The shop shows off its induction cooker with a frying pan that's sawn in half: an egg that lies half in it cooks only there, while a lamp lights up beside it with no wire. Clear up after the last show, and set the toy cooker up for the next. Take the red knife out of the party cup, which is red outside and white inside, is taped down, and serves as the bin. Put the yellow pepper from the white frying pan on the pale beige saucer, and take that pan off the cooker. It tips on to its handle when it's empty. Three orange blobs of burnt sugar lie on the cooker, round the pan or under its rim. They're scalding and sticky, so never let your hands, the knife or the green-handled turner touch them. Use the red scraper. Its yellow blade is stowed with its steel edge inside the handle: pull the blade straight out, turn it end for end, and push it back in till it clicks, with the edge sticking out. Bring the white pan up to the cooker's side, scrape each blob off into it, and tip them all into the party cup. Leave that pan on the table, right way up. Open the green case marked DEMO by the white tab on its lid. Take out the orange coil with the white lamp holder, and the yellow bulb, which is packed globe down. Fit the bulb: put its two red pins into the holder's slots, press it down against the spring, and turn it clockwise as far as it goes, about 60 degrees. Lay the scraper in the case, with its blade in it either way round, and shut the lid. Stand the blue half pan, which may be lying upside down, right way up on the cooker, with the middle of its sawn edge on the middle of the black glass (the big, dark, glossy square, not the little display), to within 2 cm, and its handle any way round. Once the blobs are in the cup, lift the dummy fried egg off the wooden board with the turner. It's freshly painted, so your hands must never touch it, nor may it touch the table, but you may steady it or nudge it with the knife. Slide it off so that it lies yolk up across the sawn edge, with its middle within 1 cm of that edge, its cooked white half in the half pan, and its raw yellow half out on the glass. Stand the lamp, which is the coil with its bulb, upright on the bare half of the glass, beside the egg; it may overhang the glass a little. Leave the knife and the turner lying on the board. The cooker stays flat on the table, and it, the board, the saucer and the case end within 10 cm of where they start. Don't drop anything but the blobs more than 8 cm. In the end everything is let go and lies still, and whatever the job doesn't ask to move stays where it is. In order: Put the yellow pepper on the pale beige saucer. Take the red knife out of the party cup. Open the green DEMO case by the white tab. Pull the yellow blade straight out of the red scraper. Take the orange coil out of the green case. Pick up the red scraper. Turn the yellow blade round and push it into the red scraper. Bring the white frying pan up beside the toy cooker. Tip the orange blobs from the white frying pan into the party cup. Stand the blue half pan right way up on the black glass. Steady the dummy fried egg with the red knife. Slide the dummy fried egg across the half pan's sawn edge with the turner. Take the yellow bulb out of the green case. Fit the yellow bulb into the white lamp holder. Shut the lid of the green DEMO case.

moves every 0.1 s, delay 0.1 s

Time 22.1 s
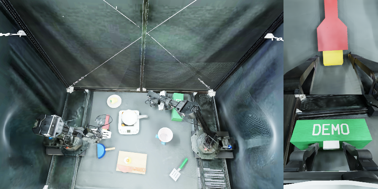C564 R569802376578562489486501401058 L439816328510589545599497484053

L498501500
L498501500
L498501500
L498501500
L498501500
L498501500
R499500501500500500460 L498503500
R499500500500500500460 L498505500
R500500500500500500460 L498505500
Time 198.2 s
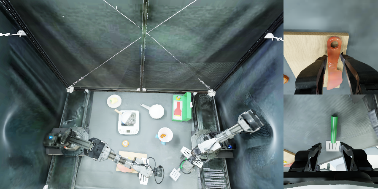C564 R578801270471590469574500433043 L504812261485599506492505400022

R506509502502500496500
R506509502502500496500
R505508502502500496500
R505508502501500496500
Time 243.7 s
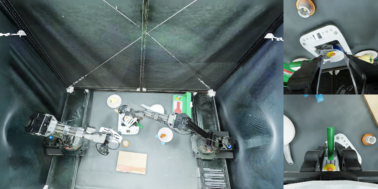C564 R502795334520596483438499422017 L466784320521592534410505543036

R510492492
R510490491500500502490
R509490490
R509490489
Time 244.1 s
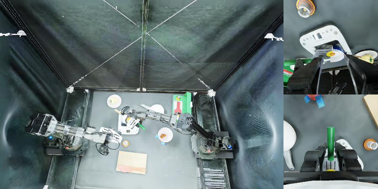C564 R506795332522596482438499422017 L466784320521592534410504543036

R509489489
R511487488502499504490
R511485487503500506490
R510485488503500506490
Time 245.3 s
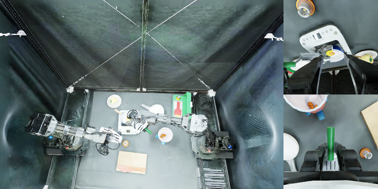C564 R516791324515598486438498422017 L466784320521592534410504543036

R500492496502499503490
R499494498
R499494499
R498494499
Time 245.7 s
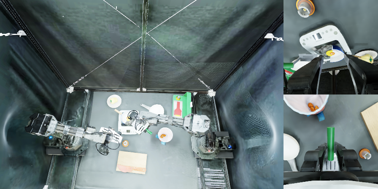C564 R516791323513598488438499421017 L466784320521592534410504543036

R498494500
R498494499
R498494499
R498494499
R498494499
R498494499
R498495499
R499497500
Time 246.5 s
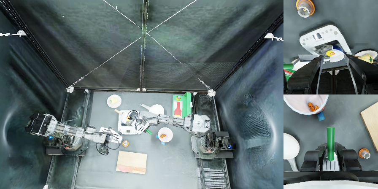C564 R516790323512599488439498421017 L466784320521592534410504543036

hold
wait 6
R506488498
R511476496
R529467489501498501490
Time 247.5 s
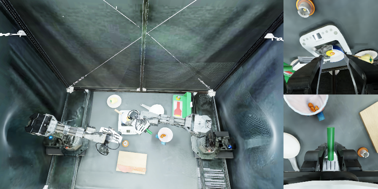C564 R517785323511599489438498421017 L466784320521592534410504543036

R545464482501496501490
R556466477502494502490
R560471476501493501490
R565485477501493501490
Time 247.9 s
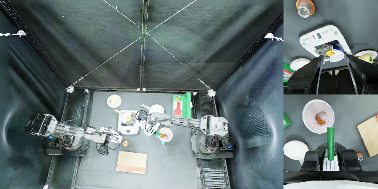C564 R532773317509599491441498419017 L466784320521592534410504543036

R568497480501493501490
R568508479502492502490
R567514478502490502490
R542524470504483505490
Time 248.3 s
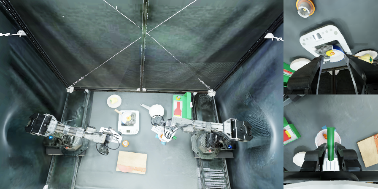C564 R555770310504600494448497415017 L466784320521592534410504543036

R518531463505477508490
R479530464504479506490
R453524470503483504490
R437520478502489502490
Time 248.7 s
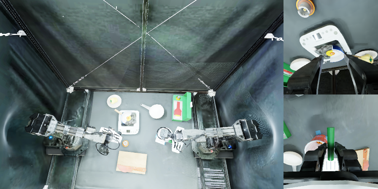C564 R558776298494600499469497405017 L466784320521592534410504543036

R430516481501492502490
R429519480501493501490
R430523479501494501490
R433530477501494501490
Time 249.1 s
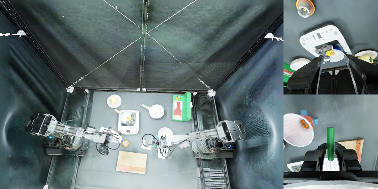C564 R535780291490600499477497403017 L466784320521592534410504543036

R435535476501494501490
R440540474501493501490
R443545473501493501490
R455545477501494501490
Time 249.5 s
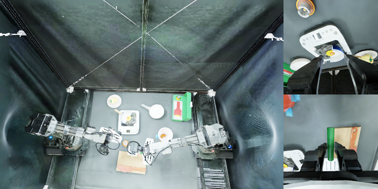C564 R513791283488599499484497401017 L466784320521592534410504543036

R465545482501496501490
R480540490
R490537495
R496531497
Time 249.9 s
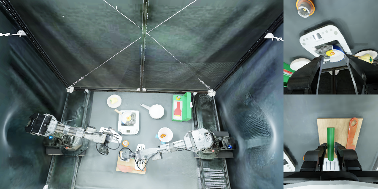C564 R503803278486599499488498401017 L466784320521592534410504543036

R500529499
R503522499
R504515499
R504511499
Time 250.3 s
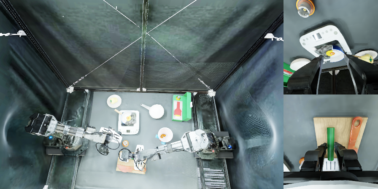C564 R501809278485599499488497401017 L466784320521592534410504543036

R504511499
R504510499
R504510499
R504510499
R504510499
R504510499
R504510499
R503507499
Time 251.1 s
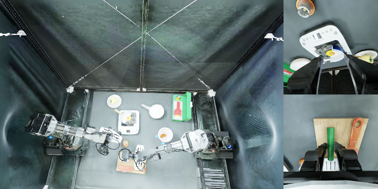C564 R502810278486599499488498401017 L466784320521592534410504543036

R501505499
R501503500
R501503500
R501503500
R501503500
R501503500
R501503500
R501503500
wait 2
R501502500
R501502500
R501502500
R501502500500500499520
R501502500500500499520
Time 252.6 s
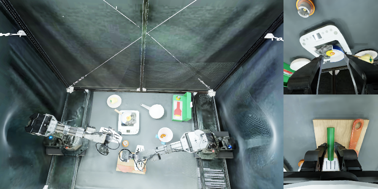C564 R502811278486599500488498401019 L466784320521592534410504543036

R500500501500500499517
R498496500
R498486500
R497476500
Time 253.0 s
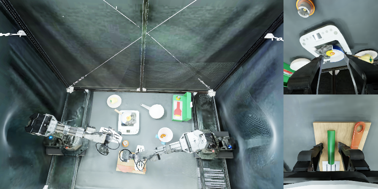C564 R503813278489599500488499401036 L466784320521592534410504543036

R495461499
R493448499499500504500
R491428498499500505500
R492416498499499504500
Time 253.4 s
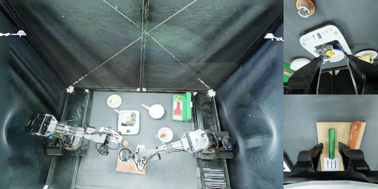C564 R504805278491600501488500401036 L466784320521592534410504543036

R494410506499500504500
R496411514499500503500
R499428538500503502500
R500444561501506501500
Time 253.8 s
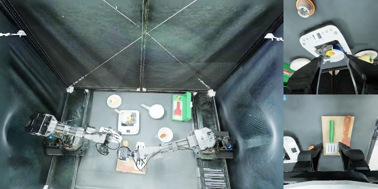C564 R503781279491600501489500401036 L466784320521592534410504543036

R503461577502508499500
R507471581502508499500
R515477579501507499500
R521479577501507499500
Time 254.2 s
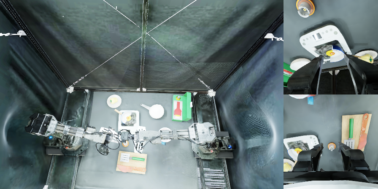C564 R506772303497600504482503402036 L466784320521592534410504543036

R528484576501508497500
R532487575501508496500
R534489574501508496500
R536490572501508497500
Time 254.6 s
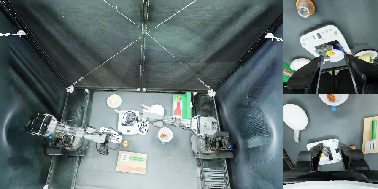C564 R515770329503600505474505404036 L466784320521592534410504543036

R542492569500508497500
R546492566499508497500
R553493561498508496500
R557494556498509496500
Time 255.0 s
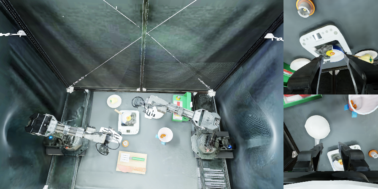C564 R529771352510599503466506406036 L466784320521592534410504543036

R561495552498509496500
R563497549497508497500
R565498547497509497500
R566500545497509497500
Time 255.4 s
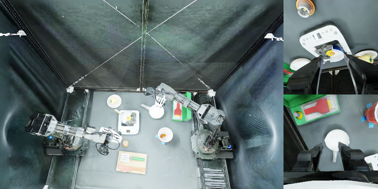C564 R549773369517599497458505409036 L466784320521592534410504543036

R569503538496509497500
R571504532496509497500
R562510528496508498500
R552518525497507499500
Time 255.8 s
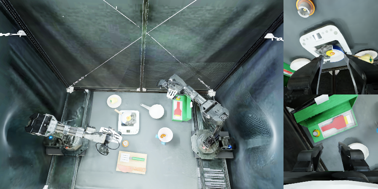C564 R572777382522597490450502414036 L466784320521592534410504543036

R532527522498504500500
R518534521
R507534519
R502531518
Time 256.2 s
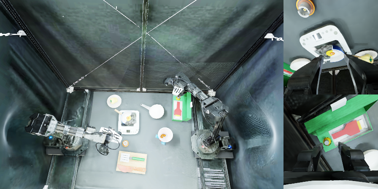C564 R582787389522597486446500416036 L466784320521592534410504543036

R502518512
R503505508
R503497506
R503495505
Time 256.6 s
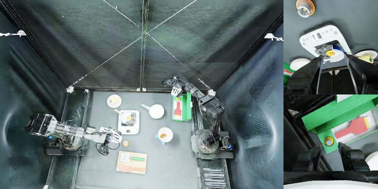C564 R582794392522596486446500416036 L466784320521592534410504543036

R503495505
R503495505
R503495505
R503495505
R503495505
R503495505
R503496505
R503495505
R502496504
R502496503
R502496503
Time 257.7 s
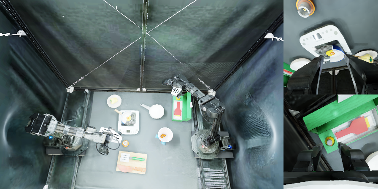C564 R582794392522597486446500416036 L466784320521592534410504543036

R502496503
R502496503
R502496503
R501496503
R502496503
R502497503
R501498501
R500498501
R500498501
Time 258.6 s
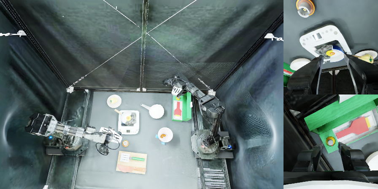C564 R583793393522597486446500416036 L466784320521592534410504543036

R500498501
R500498501
R500498501
R500498501
R500498500
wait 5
R500498500
hold
R500506500
R500515501
R501515500
R502518499
R502520499
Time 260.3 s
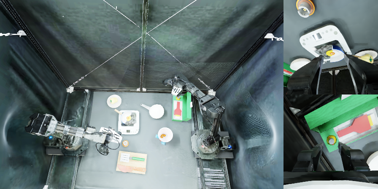C564 R582795394520597488446501416036 L466784320521592534410504543036

R502519498
R502518497
R503517497
R503516497
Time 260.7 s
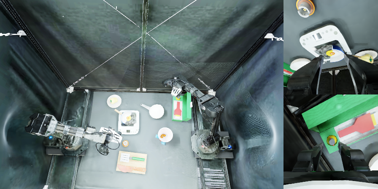C564 R582799394520597488446501416036 L466784320521592534410504543036

R503516497
R503517497
R502517496
R502513497
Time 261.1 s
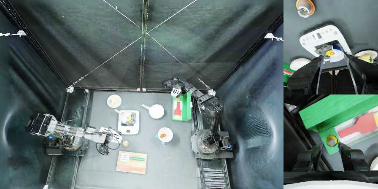C564 R582802394520597488446501416036 L466784320521592534410504543036

R502510497
R502509497
R502508497
R502508496
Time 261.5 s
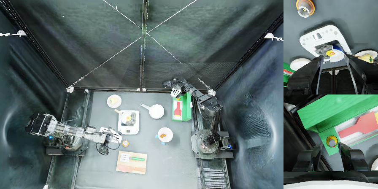C564 R582803394520597488446501416036 L466784320521592534410504543036

R502506497
R501504499
R501503499
R501503499
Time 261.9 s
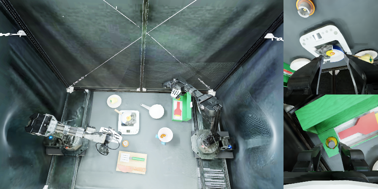C564 R583804394521597487446500416036 L466784320521592534410504543036

R500502499
R500502499
R501502499
R501502499
R500502499
R500502499
R500502499
R500502499
R501502499
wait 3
R500502499499500500464
R500501499499500500464
R500500500500500500478
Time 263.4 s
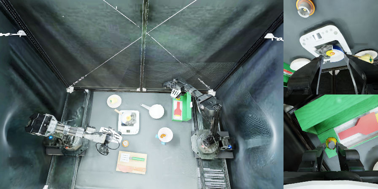C564 R583805394521597486446500416020 L466784320521592534410504543036

R500499500500500500483
R500500500500500500483
R500500500500500500483
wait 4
R500489499 L505487498503507496517
R499479498 L511474496506515491517
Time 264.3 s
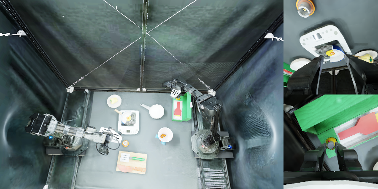C564 R583805393521597486446500416018 L466783320521592534410505544039

R499468498 L518452491512525485510
R498460500 L520439488516532482500
R497450490 L516431485519533481500
R496444480 L512429485520532480500
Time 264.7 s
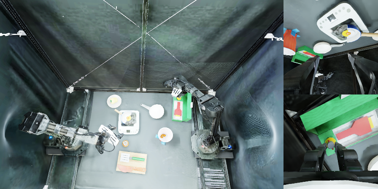C564 R584795391523596484445499417017 L474763317551578536433511573052

R491441478508499503490 L506431485521529480500
R486443478512498504490 L503432486521526480500
R479452492521497506490 L509455491517519485500
R476460504528497508490 L517477497512513490500
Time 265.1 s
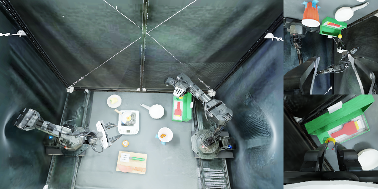C564 R582779386520598494444506417017 L476742313576557532459505591052

R465463515535496514490 L514495501507507496500
R457460520539495518490 L507501503503502499500
R450457522540494523490 L503504501
R446456523539493525490 L502504500
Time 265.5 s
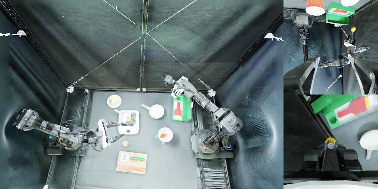C564 R570766390503594534444530423017 L479737312582549529467501594052

R444456523538492527490 L501504500
R442457522538491527490 L501504500
R441463510532488526490 L501503500
R440469498526484525490 L501503501
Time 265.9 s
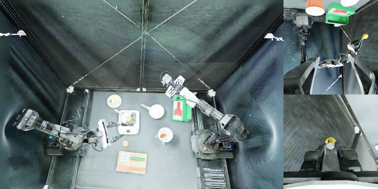C564 R552752398474566570436543436017 L479737312582549529467500594052

R442481474513478521490 L501504500
R444491454504472517490 L501503500
R439491440501470520490 L501503500
R455490456499479518490 L501503500
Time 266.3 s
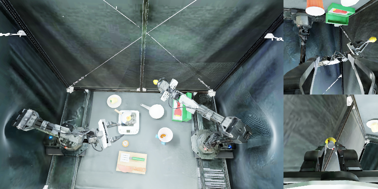C564 R534748390442546567445539426017 L479737312582549529467500594052

R448486450502480522490 L501504500
R466489467501487517490 L501504500
R478492479500489510490 L501503500
R492498493498492501490 L501503500
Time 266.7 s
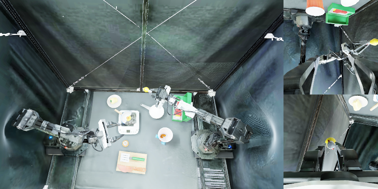C564 R519744376421530554454529416017 L479737312582549529467500594052

R493504488497490499490 L501503500
R493509484497488496490 L500502500
R487516468495482495490
R475517451494475499490
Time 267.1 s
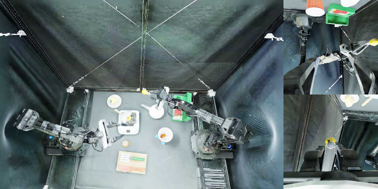C564 R517745371416531545460522411017 L480738312582550529467500594052

R466517439494471504490
R463513432491471509490
R464509428488471511490
R471500425487471513490
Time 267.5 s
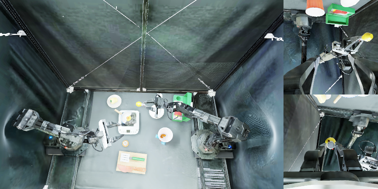C564 R507750352405529513491514401017 L480738312582550529467500594052

R477494425487472516490
R482488429488474518490
R484483433488477519490
R481487452491484513490
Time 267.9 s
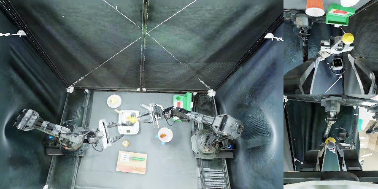C564 R500748327403511478522502402017 L480738312582550529467500594052

R478492467494491508490
R483494485497496504490
R490494492498498503490
R495494497
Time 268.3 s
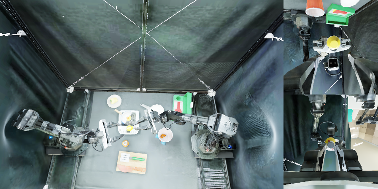C564 R495747317405501467533498406017 L480738312582550529467500594052

R496494498
R496495499
R496496499
R497496499
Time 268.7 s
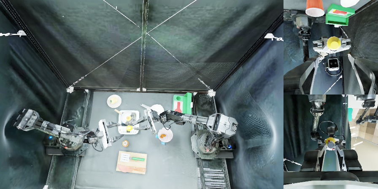C564 R494746317405500467533497406017 L480738312582550529467499594052

R498496498
R498496498
R498496498
R498496498
R498496498
R498496498
R499498498
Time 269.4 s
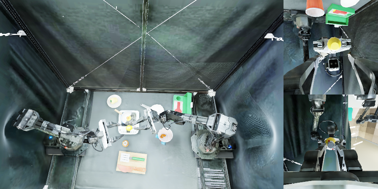C564 R494746317406500467533497406017 L480738312582550529467499594052

R499499499
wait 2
L506503504
L513507506499501501500
L511506507
